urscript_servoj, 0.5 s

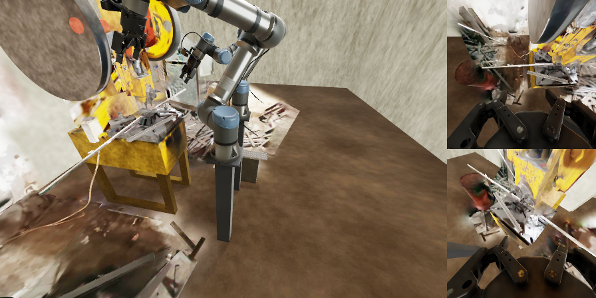R joints -60 -54 -144 -33 91 -13, 379 -177 241, 53 33 -78, 64 -76 11, 87. L joints -46 -54 -110 -86 70 41, 374 305 424, 48 -1 -88, -2 -100 0, 88. Camera -141 956 527, 17 -81 -57, -98 -21 0
servoj([-1.0407, -0.9421, -2.5191, -0.5823, 1.5899, -0.2212]) # right
rq_move(1) # right
servoj([-0.7963, -0.9419, -1.9131, -1.4940, 1.2221, 0.7117]) # left
rq_move(0) # left

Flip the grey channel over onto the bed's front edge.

servoj([-1.0868, -1.1903, -2.6315, -0.3996, 1.9535, -0.6253]) # right
